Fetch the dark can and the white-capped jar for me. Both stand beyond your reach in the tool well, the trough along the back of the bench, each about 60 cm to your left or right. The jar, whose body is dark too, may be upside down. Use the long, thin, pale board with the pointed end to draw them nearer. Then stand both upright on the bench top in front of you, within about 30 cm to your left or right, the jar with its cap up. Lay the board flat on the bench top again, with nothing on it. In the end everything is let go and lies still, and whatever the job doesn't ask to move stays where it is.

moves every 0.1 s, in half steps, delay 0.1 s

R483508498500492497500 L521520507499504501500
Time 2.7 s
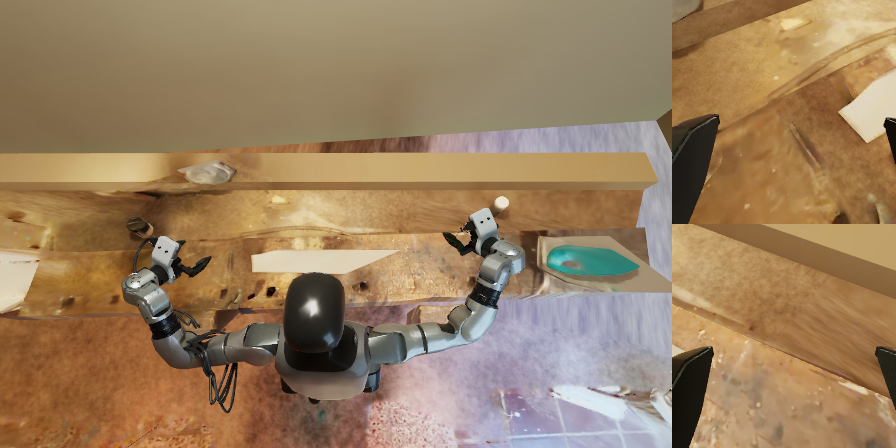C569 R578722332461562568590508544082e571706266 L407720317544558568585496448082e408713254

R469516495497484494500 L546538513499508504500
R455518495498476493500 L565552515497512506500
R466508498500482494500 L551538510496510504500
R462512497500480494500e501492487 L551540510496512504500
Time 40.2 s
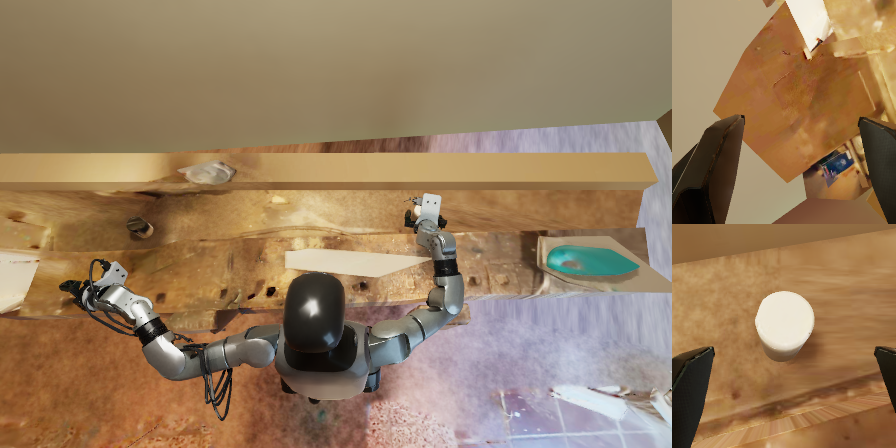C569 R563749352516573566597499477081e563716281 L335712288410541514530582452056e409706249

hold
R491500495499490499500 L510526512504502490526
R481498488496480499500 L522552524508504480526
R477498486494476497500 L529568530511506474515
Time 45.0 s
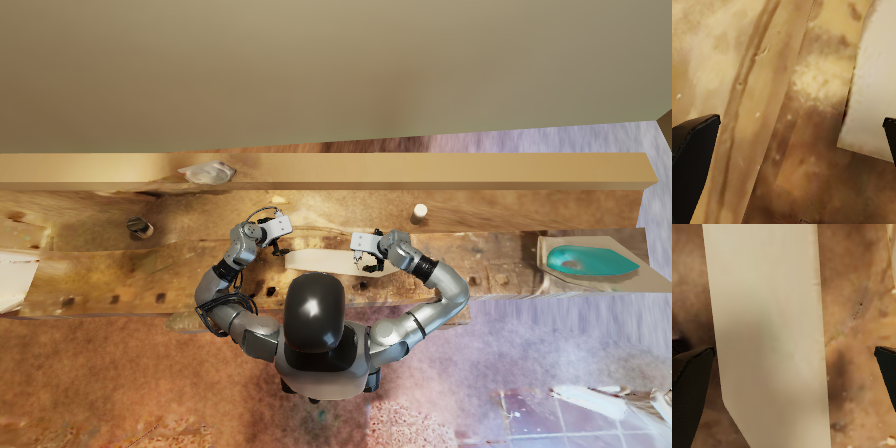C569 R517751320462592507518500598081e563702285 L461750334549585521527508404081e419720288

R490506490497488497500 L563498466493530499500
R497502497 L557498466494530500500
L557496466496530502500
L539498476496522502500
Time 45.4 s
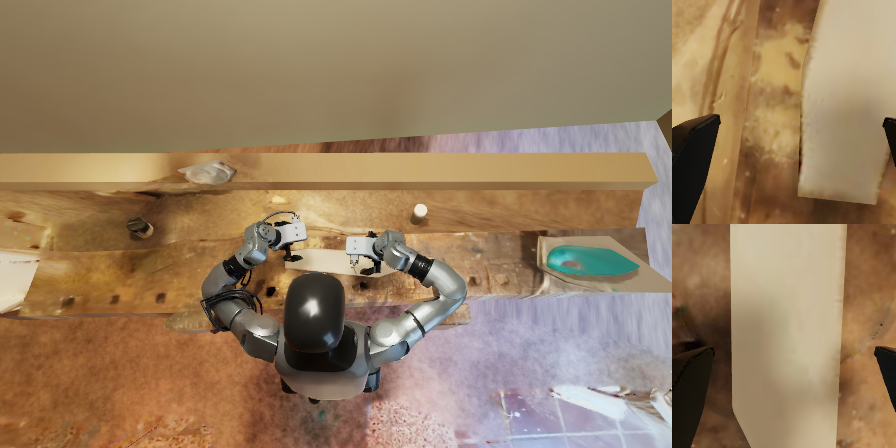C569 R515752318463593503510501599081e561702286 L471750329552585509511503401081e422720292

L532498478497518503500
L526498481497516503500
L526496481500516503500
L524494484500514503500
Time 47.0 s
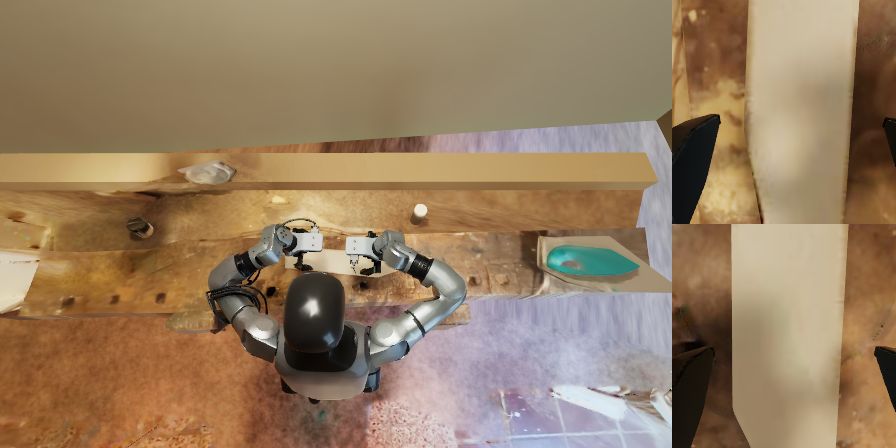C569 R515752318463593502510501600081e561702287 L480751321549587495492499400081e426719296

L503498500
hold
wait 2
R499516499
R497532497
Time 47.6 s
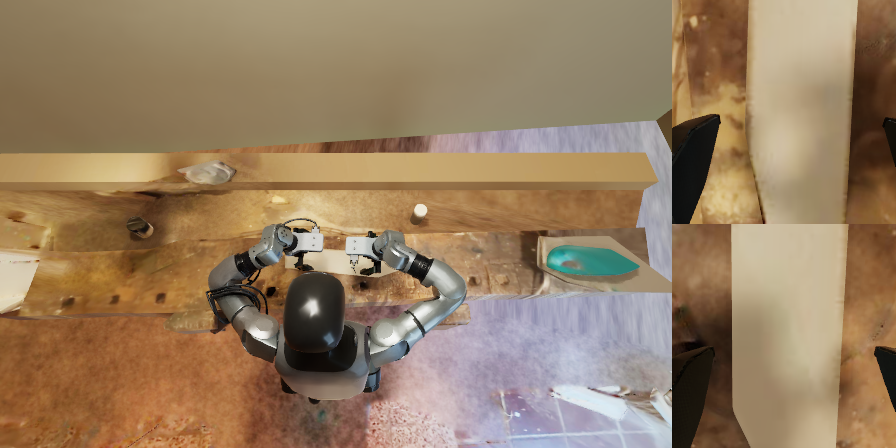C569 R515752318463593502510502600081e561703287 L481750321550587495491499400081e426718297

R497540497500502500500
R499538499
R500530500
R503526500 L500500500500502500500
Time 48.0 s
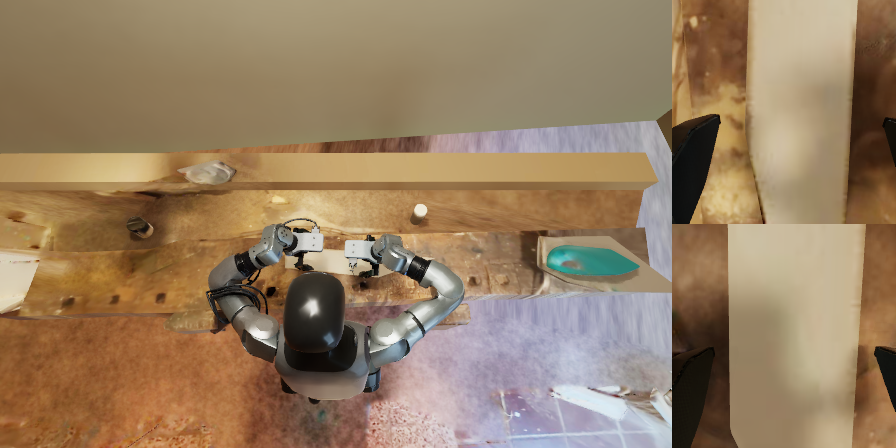C569 R514758317463593502510502599081e561706287 L481750321550587495491499400081e426718297

R503520500 L500502500
R501518499
R500516500
R500516500
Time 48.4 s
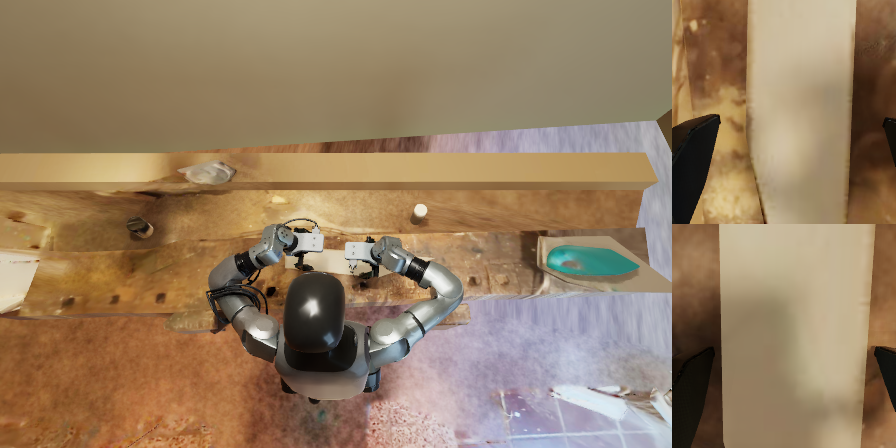C569 R514761318463593503510501599081e561707287 L481750321550587495490500401081e426718297

R501514499
R503512494
R504512493
R504512493
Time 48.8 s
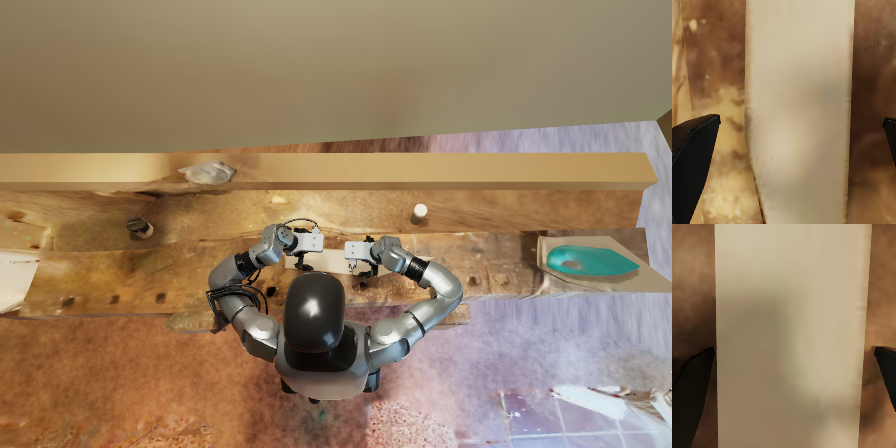C569 R514761318462592504510500600081e561708287 L481750321550587494490500401081e426718297

R504512493496502499474
R504512493496502499474
R504512493496504499481
R504512493497504497481
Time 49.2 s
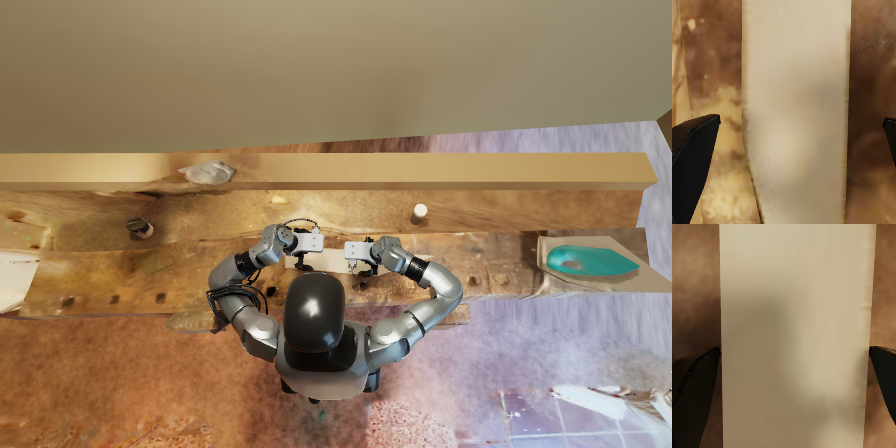C569 R514761318462592503509500600075e561708287 L481751321550587494490499401081e426718297

R504512493497502497481
R504500493
R504490493
R506484494
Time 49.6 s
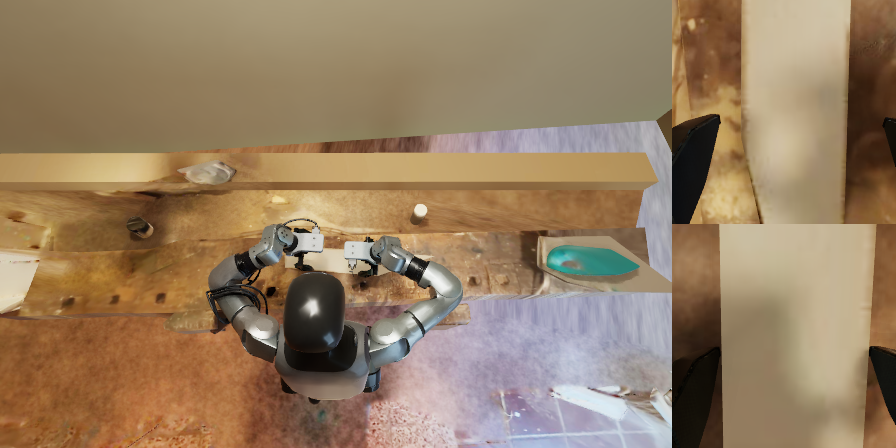C569 R515761318463593504510500599075e561707287 L481751321550587494490499401081e426718297

R501480496
R497476497
R494476497
R497476497
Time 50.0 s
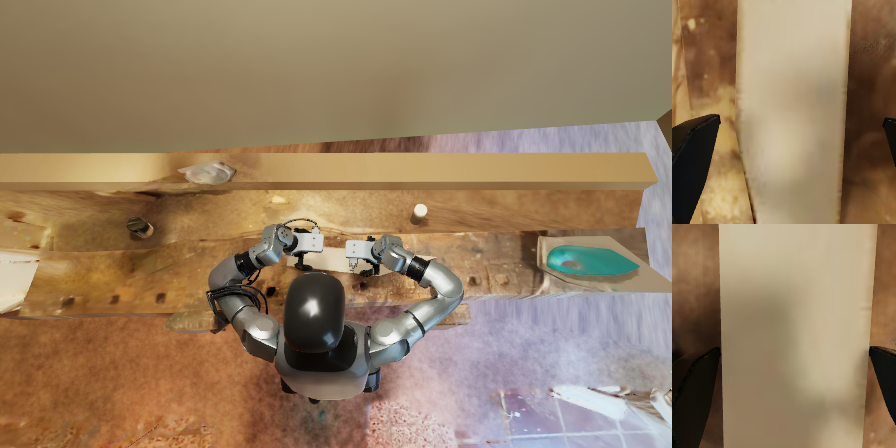C569 R515759318464593503512501599075e561706287 L481751321550587494490499401081e426718297

R496478496
R497480497
R494486497
R496490499
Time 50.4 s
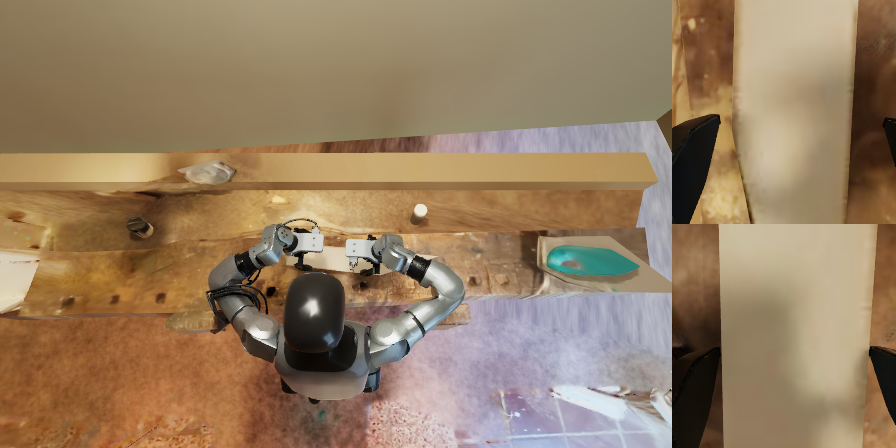C569 R515756318464593503512501599075e561705287 L481751321550587494490499401081e426718297

R496492499
R496492499
R496494499
R496494499
R496494499
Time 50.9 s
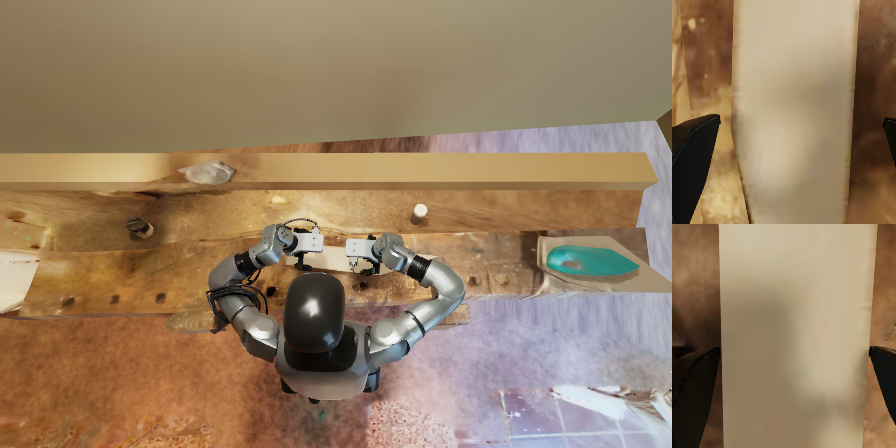C569 R515756318464593503512501599075e561704287 L481751321550587494490499401081e426718297

R497496500
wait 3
L501504501
L502506504
L504510504
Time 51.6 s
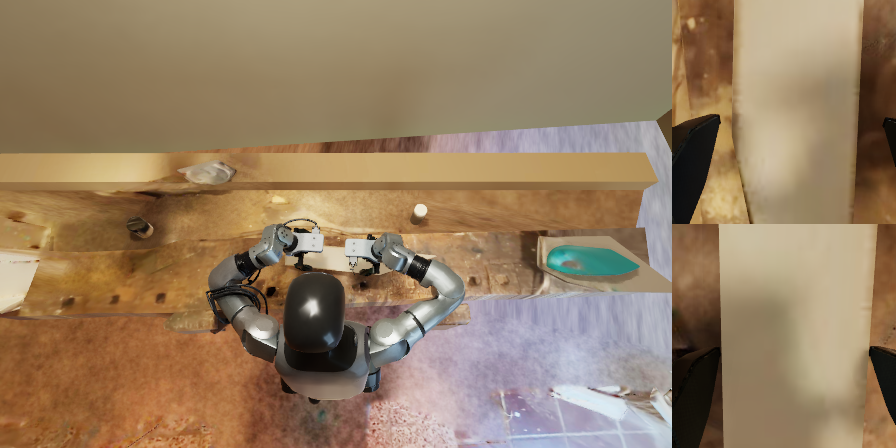C569 R515755318464593503511501599075e561704287 L481751321550587494490499401081e426719297

L507512504
L509512503
L506508503
L504504501
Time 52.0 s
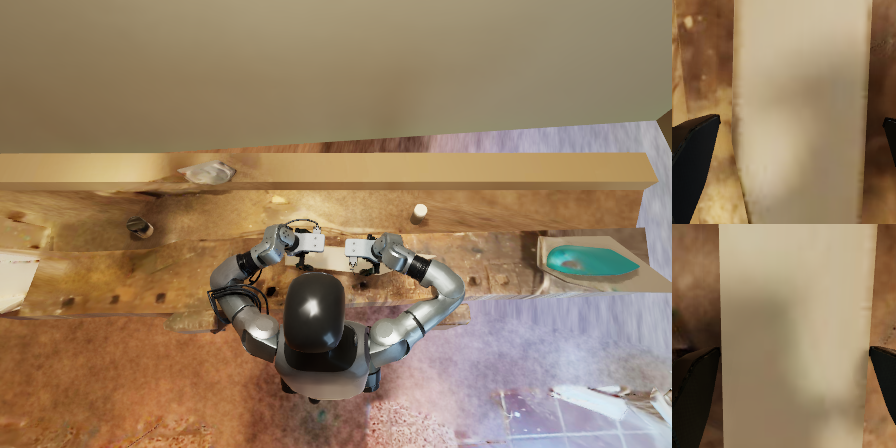C569 R515755318464593503511501599075e561704287 L482753321550587494490499401081e427720297

hold
hold
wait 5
L504506498
L508514500
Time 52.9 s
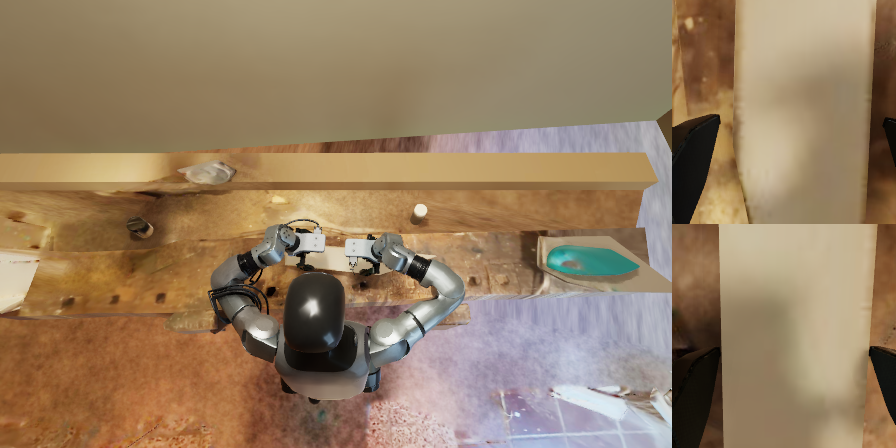C569 R515755318464593503511501599075e561704287 L482753322550587494490499401081e427720297

L510520498
L508518500
L508516500
L508514500
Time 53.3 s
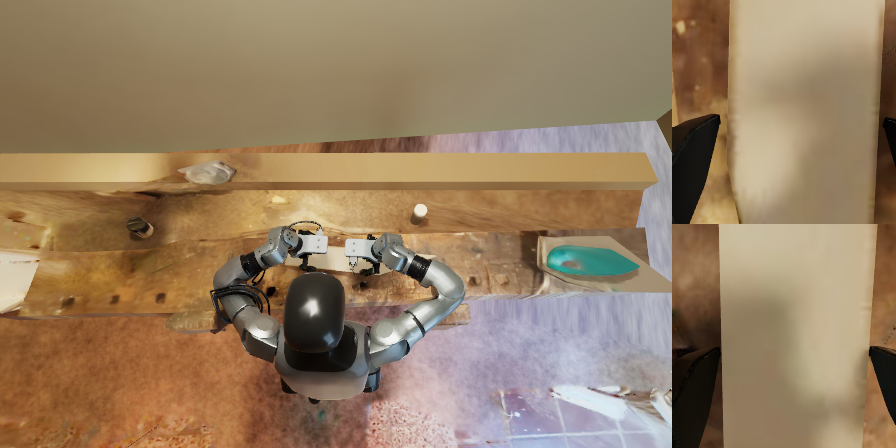C569 R515755318464593503511501599075e561704287 L484756321550587494490499401081e428722297

L507514498
L507514498
L506510500
L503504500
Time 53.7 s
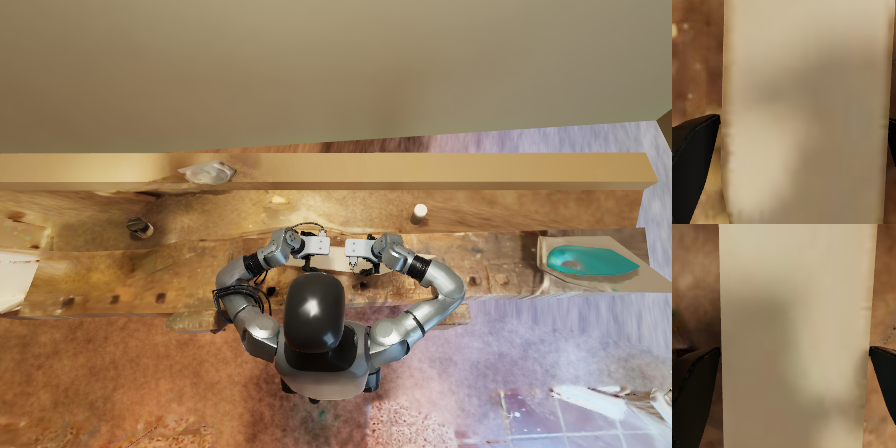C569 R515755318464593503511501599075e561704287 L485759321550587494490499401081e429723297

hold
hold
hold
L500500500500502500474
L500500500500502500474
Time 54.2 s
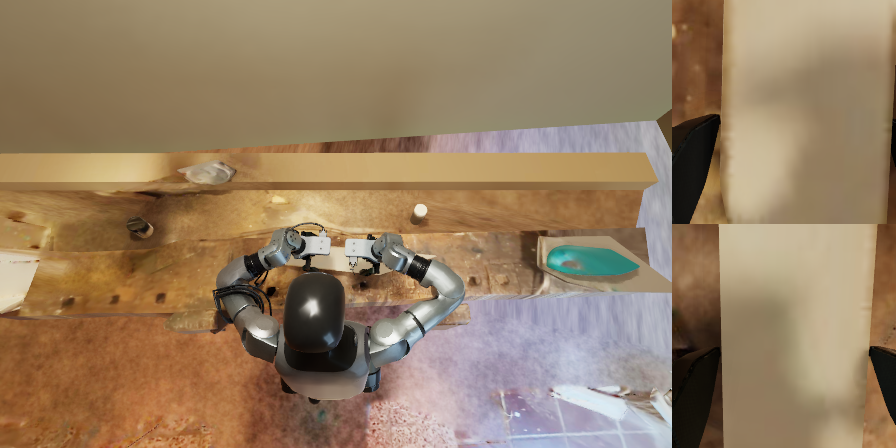C569 R515755318464593503511501599075e561704287 L485759321550587494490499401074e430723297

L500500500500502500482
L499500499500502500482
L499500499500502500482
hold
hold
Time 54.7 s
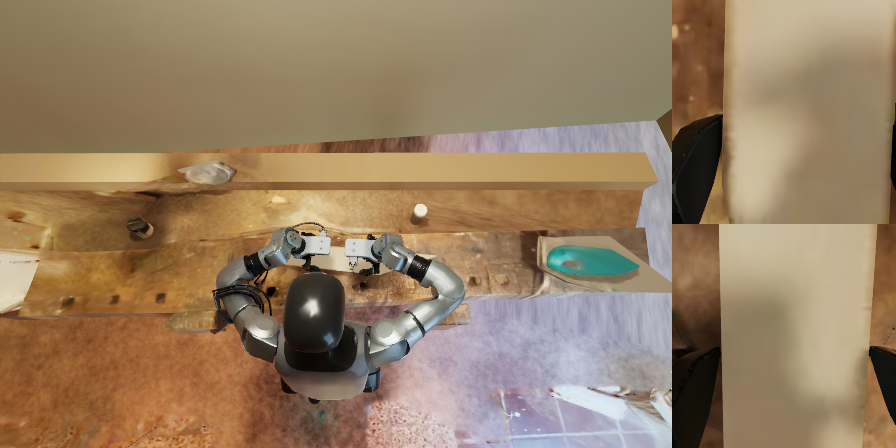C569 R515755318463593503511501599075e561704287 L485759322550587495490500401074e429723297

hold
hold
R501500499499500501514
R501500499499500501507
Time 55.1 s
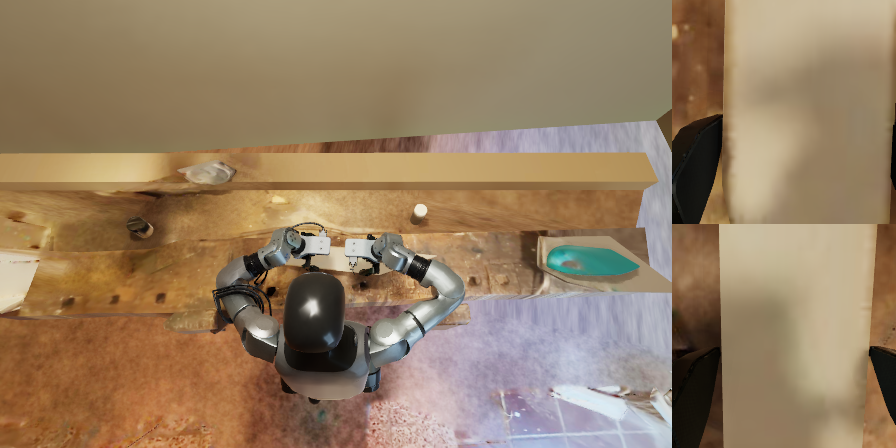C569 R515755318463593503511501599075e561704287 L485759321550587494489500401074e429723297

R500500500500500500505
hold
hold
hold
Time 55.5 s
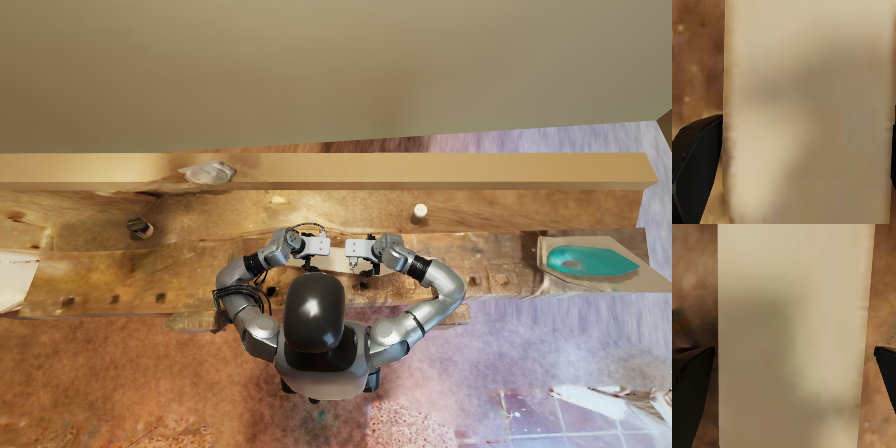C569 R515755317463593502511502599080e562703286 L485759321549587493488499401074e429723297

R514476502501504501500
R530450504501508501500
R533442503501506501500
R528452508502514504500
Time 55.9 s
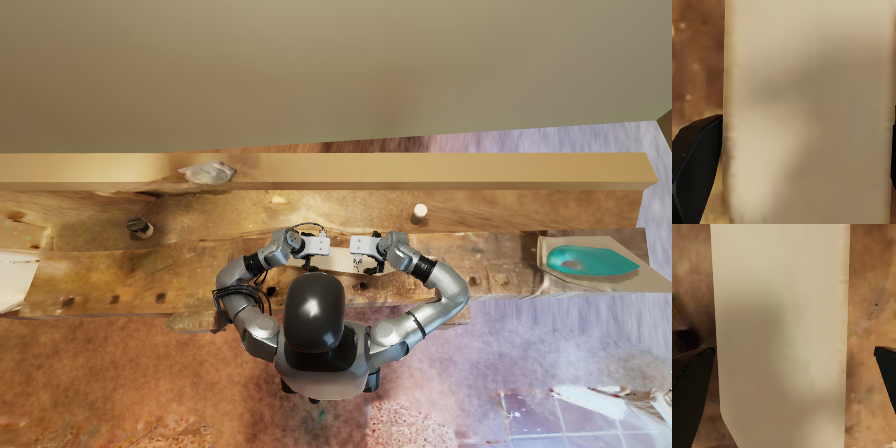C569 R519750319464593505515500599080e563701284 L485759321549587494489499401074e429723297

R533460515504522507500
R537470525507534507500 L486488520508488500490
R539478532507542507500 L470478540517476500490
R536484535509544508500 L453472555524466501490
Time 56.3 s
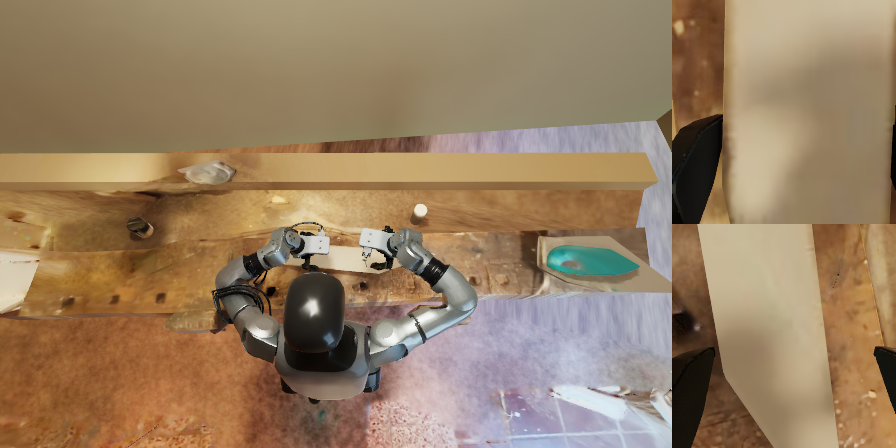C569 R525744322463591515531497595080e565698280 L483758324550587501495503400074e428723296

R539486537509546508500 L448472558526466502490
R539486537509546508500 L441476557526466502490
R538486536509546508500 L433478558527466504490
R527490523506532506500 L454484539520476502490
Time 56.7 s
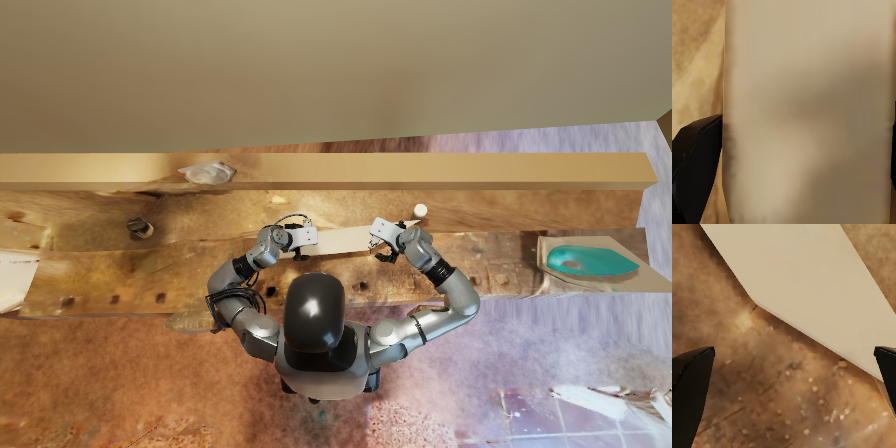C569 R531742328465589530555494583080e566698278 L473754333546586522515517403074e424722293

R526494522506530506500 L453482538518478504490
R529496525507534504500 L443484537520476505490
R527496521506530506500 L443486534519476507490
R526498519506528506500 L441482533519478507490
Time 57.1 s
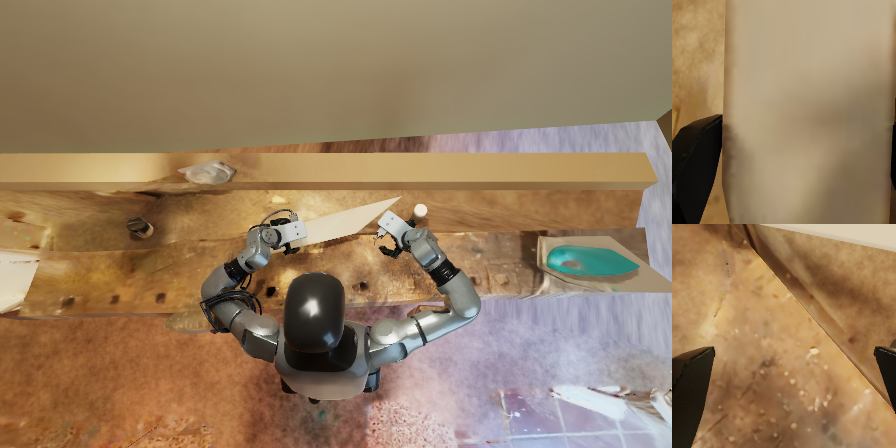C569 R536741332469587539570492571080e567699277 L464752339540584537528527408074e420721290

R529500522506530506500 L434480534520476508490
R527502523506530506500 L431482531519476509490
R526504522506530506500 L430478530519476509490
R529506522506532506500 L423478526517474511490
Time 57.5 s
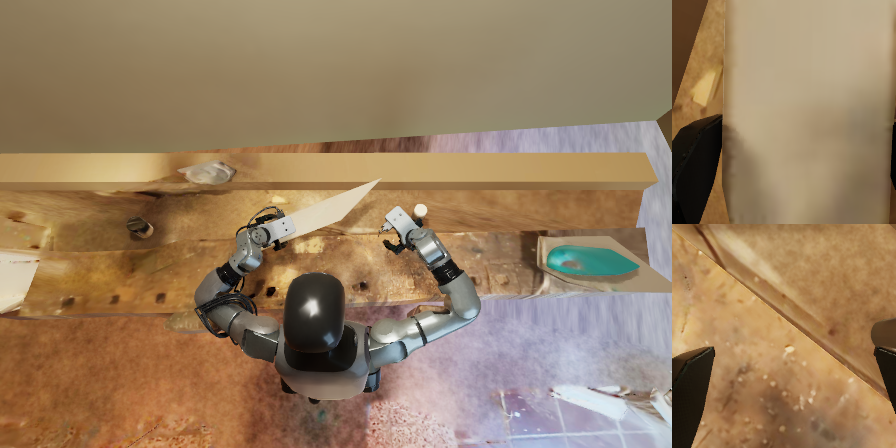C569 R540742336475584547581492558080e567700277 L454750343530582549538537415074e417720286

R527506521506530506500 L421480524517474511490
R527504521507530507500 L418478522519476512490
R529506522507532507500 L414478518517476514490
R527504523507530507500 L413476516517476514490
